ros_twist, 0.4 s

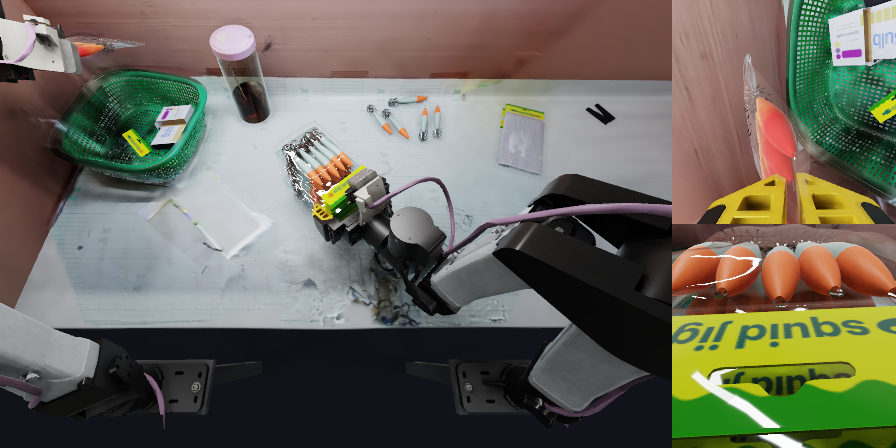R 322 -13 92, 77 63 -15, 63 -77 -1, 90. L 495 456 251, 72 -10 -69, -69 9 -72, 4. Camera 51 -5 554, 42 0 -91, 0 -100 0

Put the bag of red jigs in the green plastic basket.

right_twist: {linear: {x: 0.000, y: 0.000, z: 0.000}, angular: {x: 0.00, y: 0.00, z: 0.00}}
right_gripper: {position: 0.076}
left_twist: {linear: {x: 0.054, y: 0.047, z: -0.019}, angular: {x: 0.02, y: 0.11, z: 0.14}}
left_gripper: {position: 0.000}
